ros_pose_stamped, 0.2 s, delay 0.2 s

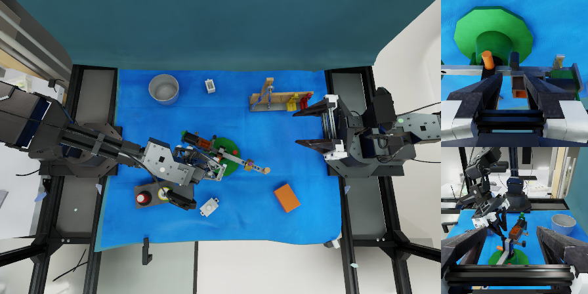R -5 -178 292, -1 100 -2, 100 1 0, 63. L -48 61 112, 32 -14 -94, 39 92 -1, 27. Camera -167 21 772, 23 -2 -97, 0 -100 2
right_pose: {position: {x: -0.0047, y: -0.1783, z: 0.2922}, orientation: {x: -0.501, y: -0.508, z: -0.492, w: 0.499}}
right_gripper: {position: 0.0628}
left_pose: {position: {x: -0.0477, y: 0.0610, z: 0.1121}, orientation: {x: 0.197, y: 0.965, z: -0.038, w: 0.172}}
left_gripper: {position: 0.0272}

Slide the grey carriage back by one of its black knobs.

right_pose: {position: {x: -0.0047, y: -0.1782, z: 0.2921}, orientation: {x: -0.500, y: -0.507, z: -0.493, w: 0.499}}
left_pose: {position: {x: -0.0515, y: 0.0567, z: 0.0883}, orientation: {x: 0.200, y: 0.965, z: -0.021, w: 0.168}}
left_gripper: {position: 0.0283}
